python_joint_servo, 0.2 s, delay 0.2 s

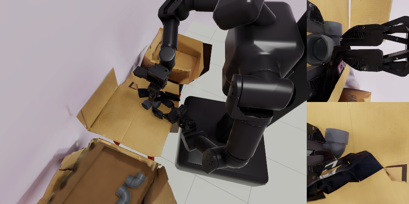R joints -78 -19 112 -108 -157 -26 -71, 345 5 164, 11 -6 -99, -32 -95 2, 9. L joints 0 27 -65 -69 13 -43 29, 324 12 116, 88 -47 -10, -47 -88 0, 58. Camera 231 543 1031, 11 -51 -86, -98 -21 0
right.servo_j([-1.368, -0.339, 1.959, -1.880, -2.739, -0.451, -1.245])
right.gripper.move(0.009)
left.servo_j([0.001, 0.472, -1.137, -1.197, 0.229, -0.755, 0.504])
left.gripper.move(0.058)

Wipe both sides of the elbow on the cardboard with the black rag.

right.servo_j([-1.327, -0.279, 1.985, -1.958, -2.697, -0.599, -1.294])
right.gripper.move(0.000)
left.gripper.move(0.017)
